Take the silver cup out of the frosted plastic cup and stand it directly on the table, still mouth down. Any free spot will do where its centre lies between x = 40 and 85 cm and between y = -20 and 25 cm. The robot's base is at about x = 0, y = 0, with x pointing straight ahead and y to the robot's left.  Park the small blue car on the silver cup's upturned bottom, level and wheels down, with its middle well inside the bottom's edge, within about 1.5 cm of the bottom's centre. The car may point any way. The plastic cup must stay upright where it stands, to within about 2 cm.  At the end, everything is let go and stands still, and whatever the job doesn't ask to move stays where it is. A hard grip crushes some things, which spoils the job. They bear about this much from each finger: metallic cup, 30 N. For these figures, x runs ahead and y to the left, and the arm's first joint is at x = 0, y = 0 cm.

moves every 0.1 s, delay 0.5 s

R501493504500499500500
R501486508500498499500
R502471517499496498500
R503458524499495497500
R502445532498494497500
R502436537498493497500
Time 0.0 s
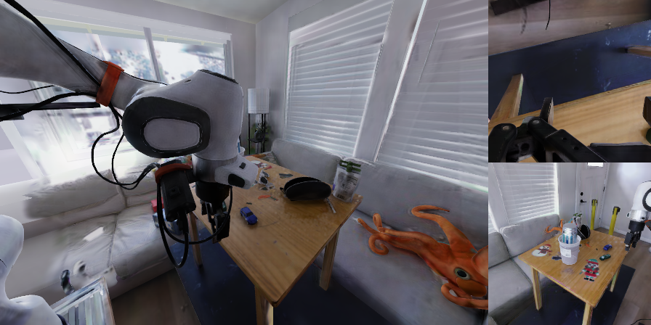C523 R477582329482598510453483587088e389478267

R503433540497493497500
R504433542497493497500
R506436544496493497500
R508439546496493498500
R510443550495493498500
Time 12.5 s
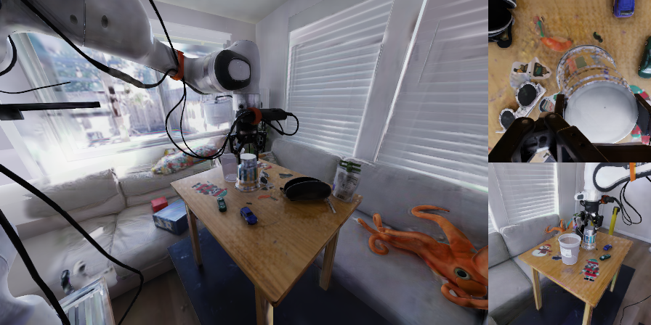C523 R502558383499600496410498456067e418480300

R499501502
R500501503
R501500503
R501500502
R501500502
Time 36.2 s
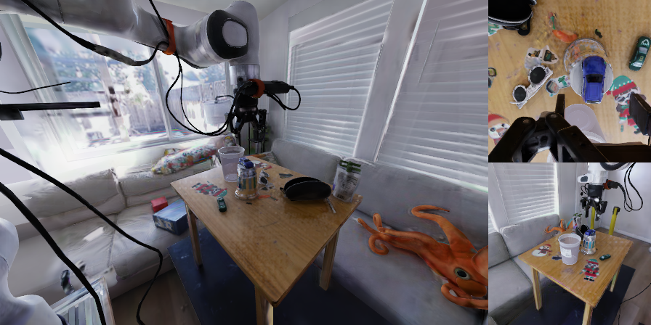C523 R503540383501600501414502449065e416479298

R498498500
hold
hold
R499501502
hold
hold
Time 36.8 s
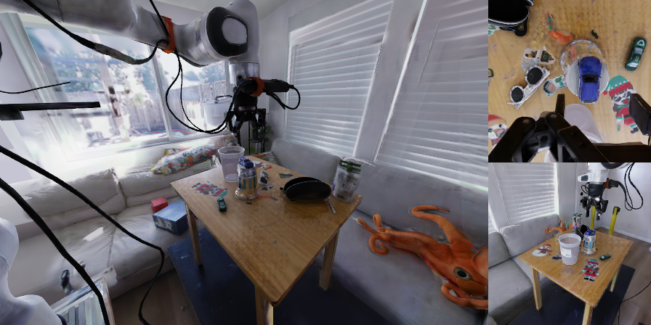C523 R502539382500600500414500449065e416479298

hold
hold
hold
hold
hold
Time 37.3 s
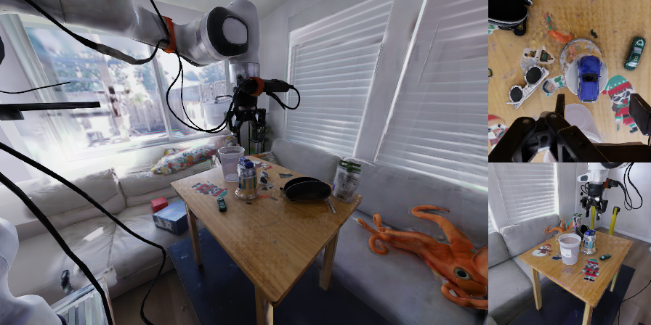C523 R502539383500600499414500449065e416480299

hold
hold
hold
hold
hold
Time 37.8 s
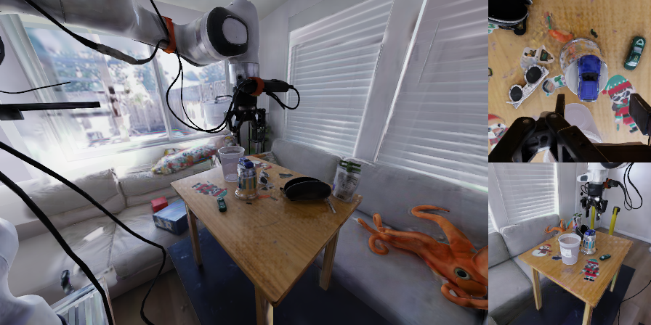C523 R502539383500600500414500449065e416480299

hold
hold
hold
hold
hold
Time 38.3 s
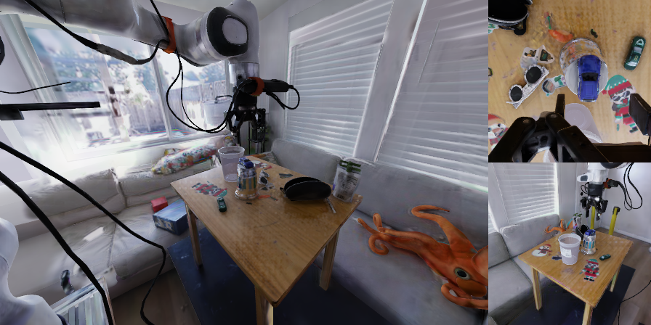C523 R502539383500600500414500449065e416480299

done
